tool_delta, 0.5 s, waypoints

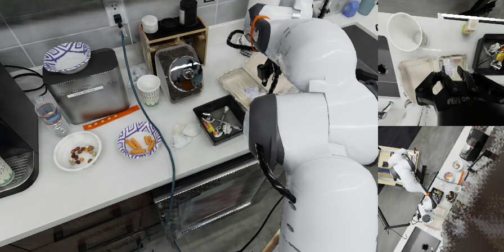R 306 637 671, 3 100 -1, -90 2 -44, 45. Camera 758, 0 81 59, 100 0 0

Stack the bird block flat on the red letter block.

R491497514497498496500
